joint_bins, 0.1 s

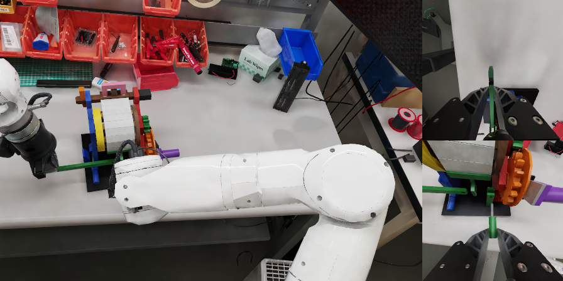R joints 36 -71 -28 -118 168 6 -63, 408 12 77, 50 3 -87, 26 -96 12, 14. L joints -54 -52 71 -92 106 -21 53, 444 217 77, 6 -25 -97, 96 28 -1, 7. Camera -15 -8 858, 60 -15 -79, 0 -98 18

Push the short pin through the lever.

127 126 128 129 127 127 127 0 128 128 128 128 128 128 128 0
